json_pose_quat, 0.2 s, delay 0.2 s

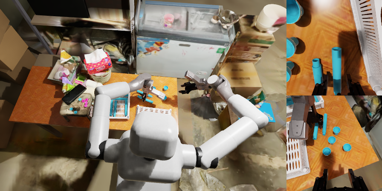R 510 -217 181, 20 63 -75, 95 -31 0, 45. L 488 39 29, 1 0 -100, -94 34 0, 40. Camera -125 30 1257, 46 2 -89, 7 -100 1
{"right": {"position": [0.510, -0.217, 0.181], "rotation": [0.211, -0.757, -0.548, -0.288], "gripper": 0.045}, "left": {"position": [0.488, 0.039, 0.029], "rotation": [0.003, -0.574, 0.819, 0.000], "gripper": 0.040}}

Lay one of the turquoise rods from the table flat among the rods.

{"right": {"rotation": [0.212, -0.756, -0.548, -0.288]}, "left": {"position": [0.487, 0.039, 0.016], "rotation": [0.003, -0.572, 0.820, 0.001], "gripper": 0.008}}
